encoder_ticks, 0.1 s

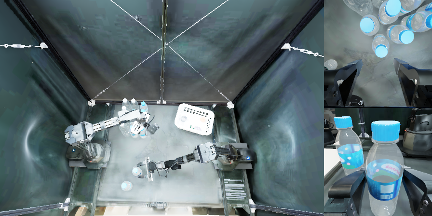R joints 10 40 10 0 -48 0, -127 168 98, -20 98 -4, 98 20 1, 49. L joints 22 2 0 -1 88 52, 137 133 218, 0 -1 -100, 86 -51 0, 58. Camera -230 13 1252, 45 -1 -90, 1 -100 2
2160,2499,2158,2044,1505,2045,49,2297,2072,2045,2037,3050,2637,58

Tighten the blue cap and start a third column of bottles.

2137,2457,2199,2045,1491,2042,28,2276,2080,2024,2035,3057,2582,58
